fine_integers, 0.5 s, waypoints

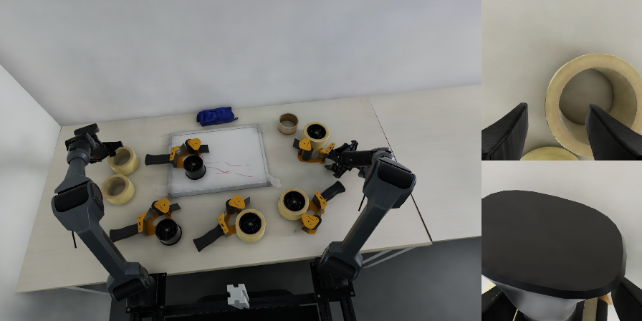R 410 -422 31, 48 37 -80, -77 61 -18, 73. L 475 464 97, 30 10 -95, 32 -95 0, 46. Camera -114 -22 1001, 50 -3 -87, -9 -100 -2
41006,-42167,3065,-11619,22149,1477,7292,47484,46365,9682,-30075,-4956,-4929,4575

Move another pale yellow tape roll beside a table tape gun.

41629,-43014,6662,-11015,22323,1191,7349,47471,46392,9675,-30066,-4940,-4907,4564
